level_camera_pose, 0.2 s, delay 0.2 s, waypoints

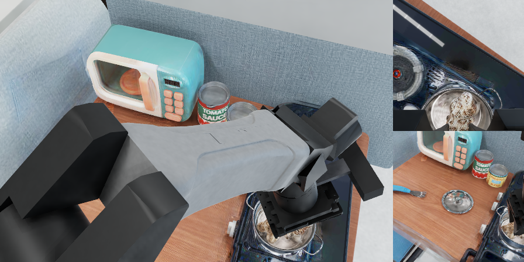R 125 574 234, 31 95 6, 25 -2 -97, 23. Camera 649, 0 81 59, 100 0 0
R531644308531595506525498403023

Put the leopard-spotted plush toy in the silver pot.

R531644311531595508525500403000
